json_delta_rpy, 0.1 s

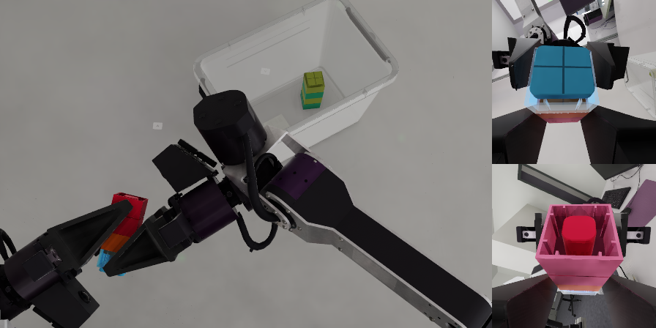R 204 140 340, -44 87 -23, 43 -2 -90, 45. L 256 131 364, 48 -84 24, 42 -2 -91, 31. Camera 49 11 946, 40 -2 -92, -5 -100 0

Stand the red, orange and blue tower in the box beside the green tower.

{"right": {"position": {"x": 5.8, "y": -13.6, "z": 2.5}, "rotation": {"roll": -0.5, "pitch": -1.4, "yaw": 0.5}, "grip": 0.51}, "left": {"position": {"x": -1.9, "y": 2.6, "z": -2.7}, "rotation": {"roll": 0.2, "pitch": 3.4, "yaw": 1.5}, "grip": 0.00}}
